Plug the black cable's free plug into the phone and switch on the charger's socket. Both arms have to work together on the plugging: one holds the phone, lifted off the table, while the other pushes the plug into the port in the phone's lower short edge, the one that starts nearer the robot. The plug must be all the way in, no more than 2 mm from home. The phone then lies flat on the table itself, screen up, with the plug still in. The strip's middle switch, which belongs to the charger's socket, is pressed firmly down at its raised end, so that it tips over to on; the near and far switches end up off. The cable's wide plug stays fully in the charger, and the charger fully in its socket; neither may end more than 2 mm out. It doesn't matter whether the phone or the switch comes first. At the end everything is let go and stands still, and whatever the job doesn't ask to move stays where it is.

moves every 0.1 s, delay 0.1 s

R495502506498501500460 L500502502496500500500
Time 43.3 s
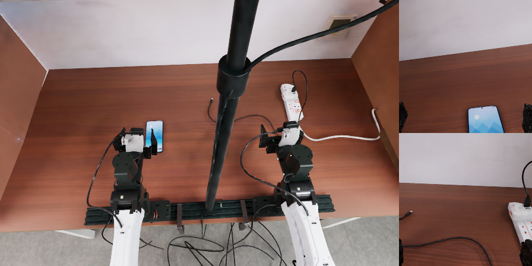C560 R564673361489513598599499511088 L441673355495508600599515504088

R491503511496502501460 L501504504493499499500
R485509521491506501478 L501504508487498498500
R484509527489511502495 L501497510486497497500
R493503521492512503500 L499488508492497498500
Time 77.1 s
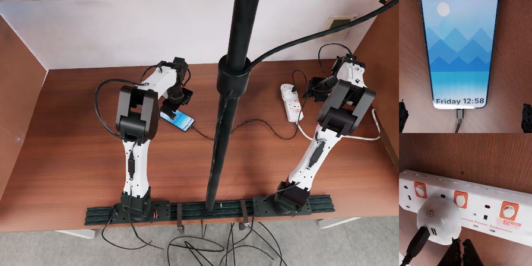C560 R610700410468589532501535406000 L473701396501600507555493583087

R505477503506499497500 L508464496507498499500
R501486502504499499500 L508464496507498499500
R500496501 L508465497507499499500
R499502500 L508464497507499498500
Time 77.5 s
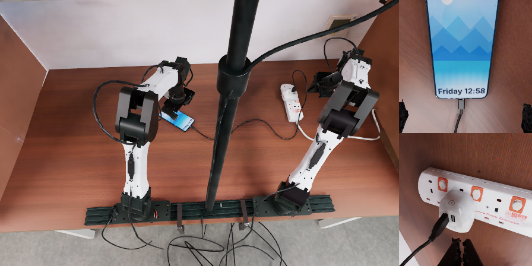C560 R612693412470588538503541409000 L475699394501600507555494584087

R500503500 L506465498507499498500
R500503500 L505467500507499498500
R500503500 L504468501507499498500
R500503499 L504469501507499498500
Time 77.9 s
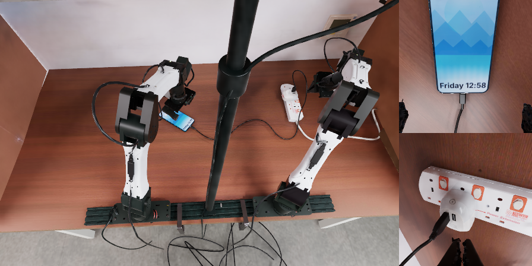C560 R611693412470587538503541409000 L475698393501600507555494584087

R500503499 L504469502508499498500
R500503499 L505469502508499498500
R500503500 L504473502507499498500
R500503500 L502482502505499499500
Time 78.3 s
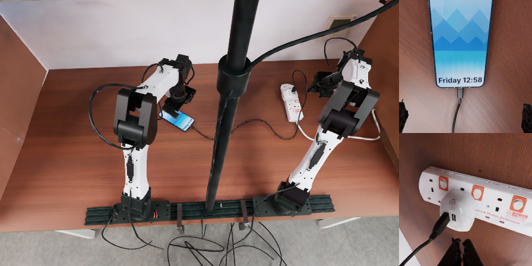C560 R612693412470587538503541409000 L476694393502599510554490583087

R500503500 L500491502
R500503500 L500497502
R500503500 L501498502
R500502500 L501498502
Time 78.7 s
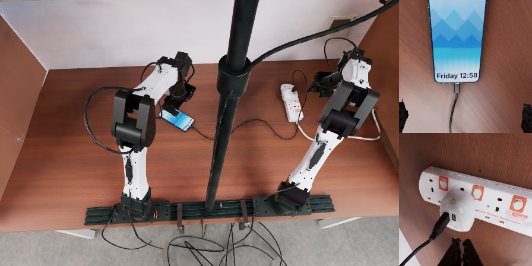C560 R612693412470587538503541409000 L476691393502599513553488584087

R500503500 L501498502
R500502500 L501498502
R500502500 L501498502
R500502500 L501498502
R500502500
R500502500
R500502500
R500503500
R499503499
R499502499
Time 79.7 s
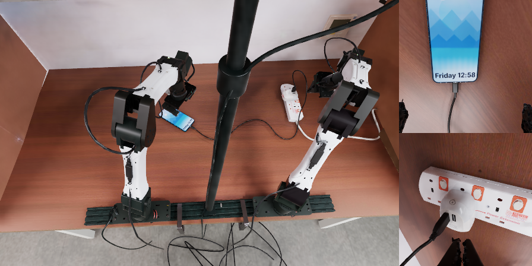C560 R612693412470587538503541409000 L476690393502599514553487584087

hold
hold
hold
hold
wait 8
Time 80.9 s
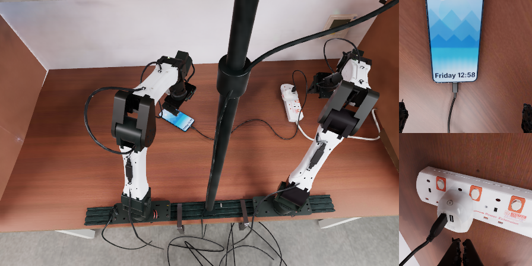C560 R611694411470588537503540409000 L476690393502599514553487584087

done
